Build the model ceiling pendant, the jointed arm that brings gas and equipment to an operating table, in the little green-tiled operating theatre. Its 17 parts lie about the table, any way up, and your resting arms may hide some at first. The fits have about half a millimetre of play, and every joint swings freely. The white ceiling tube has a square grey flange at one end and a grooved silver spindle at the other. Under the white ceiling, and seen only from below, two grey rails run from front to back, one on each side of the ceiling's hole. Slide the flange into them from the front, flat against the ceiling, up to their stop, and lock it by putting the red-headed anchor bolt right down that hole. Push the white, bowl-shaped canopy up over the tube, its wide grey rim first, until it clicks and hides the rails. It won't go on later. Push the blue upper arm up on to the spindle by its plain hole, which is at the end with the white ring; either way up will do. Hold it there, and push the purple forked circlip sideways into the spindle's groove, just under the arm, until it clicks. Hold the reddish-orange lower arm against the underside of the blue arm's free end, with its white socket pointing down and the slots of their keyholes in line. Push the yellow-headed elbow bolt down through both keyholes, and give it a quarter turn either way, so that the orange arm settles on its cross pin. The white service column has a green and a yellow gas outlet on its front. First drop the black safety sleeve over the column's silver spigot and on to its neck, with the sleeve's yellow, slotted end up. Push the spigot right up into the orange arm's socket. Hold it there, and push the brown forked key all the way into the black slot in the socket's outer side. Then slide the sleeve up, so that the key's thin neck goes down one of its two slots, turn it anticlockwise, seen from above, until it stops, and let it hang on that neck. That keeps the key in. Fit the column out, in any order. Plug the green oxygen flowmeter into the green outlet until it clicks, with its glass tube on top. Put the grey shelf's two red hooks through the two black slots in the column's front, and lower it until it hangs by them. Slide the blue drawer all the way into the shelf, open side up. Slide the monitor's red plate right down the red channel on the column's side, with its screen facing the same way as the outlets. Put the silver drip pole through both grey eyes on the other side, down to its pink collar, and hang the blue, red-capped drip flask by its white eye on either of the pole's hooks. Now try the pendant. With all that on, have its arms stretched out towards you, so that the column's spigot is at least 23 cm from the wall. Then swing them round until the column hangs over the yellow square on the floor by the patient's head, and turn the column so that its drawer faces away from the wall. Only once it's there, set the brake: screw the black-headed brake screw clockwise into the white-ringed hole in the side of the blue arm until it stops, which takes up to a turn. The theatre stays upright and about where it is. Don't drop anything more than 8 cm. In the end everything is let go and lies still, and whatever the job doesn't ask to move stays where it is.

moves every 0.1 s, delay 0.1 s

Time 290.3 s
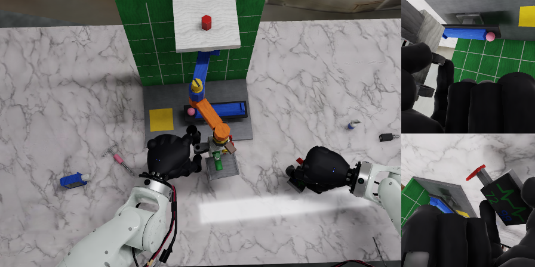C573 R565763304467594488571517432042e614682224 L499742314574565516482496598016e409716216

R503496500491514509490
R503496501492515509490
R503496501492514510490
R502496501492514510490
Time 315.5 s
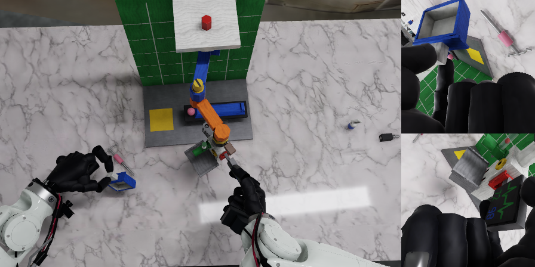C573 R519733298464495593500400495041e606692229 L447750301595529487503533594010e378688206

L504502499496497491495
L505500499494495487495
L505502498495496490495
L503503497498499497495
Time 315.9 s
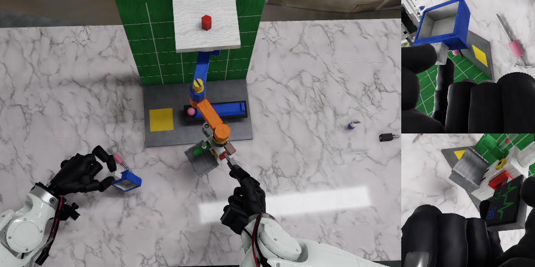C573 R519733298464495593500400495041e606692229 L449750301598515491503537593010e380691205

hold
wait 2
L503501499496497493495
L507500498492494486495
L509502497490493484495
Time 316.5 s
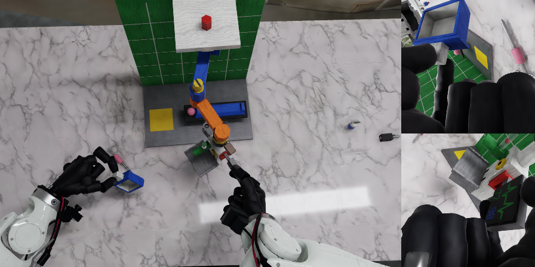C573 R519733298464495593500400495041e606692229 L450750301600504495503542591010e381693204

L509502496490492485495
L510502496490492486495
L511502497490492486495
L511501497490491486495
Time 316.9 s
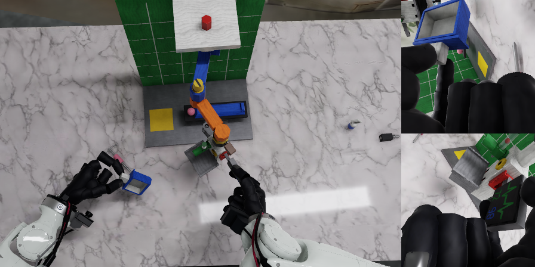C573 R519733298464495593500400495041e606692229 L454750300598483507503553585010e384696201

L511502496489490487495
L511502496488490488495
L511500497488490488495
L512499497488489488495
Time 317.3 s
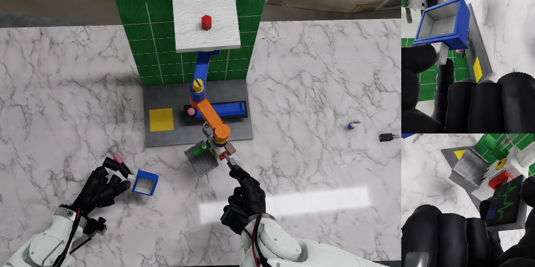C573 R519733298464495593500400495041e606692229 L457751299592469525502566575010e388699197

L512500497488488489495
L512500497488488490495
L512499497488488491495
L512498497488488491495
